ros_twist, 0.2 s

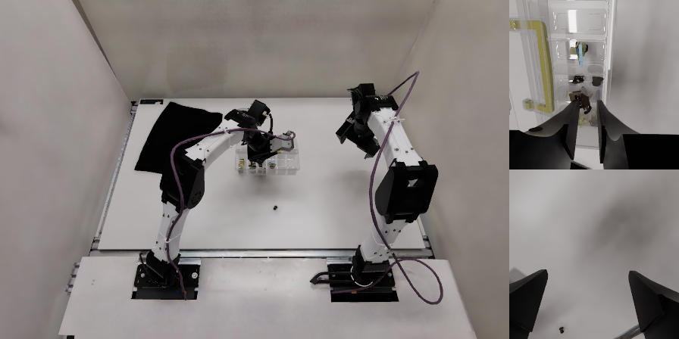R 388 -316 166, 29 -29 -91, -70 -71 1, 86. L 394 2 95, 10 -46 -88, -99 0 -11, 20. Camera -183 23 954, 52 1 -85, 0 -100 -1

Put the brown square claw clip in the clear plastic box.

right_twist: {linear: {x: 0.000, y: 0.000, z: 0.000}, angular: {x: 0.00, y: 0.00, z: 0.00}}
right_gripper: {position: 0.086}
left_twist: {linear: {x: 0.001, y: -0.006, z: -0.032}, angular: {x: -0.01, y: 0.00, z: -0.02}}
left_gripper: {position: 0.013}
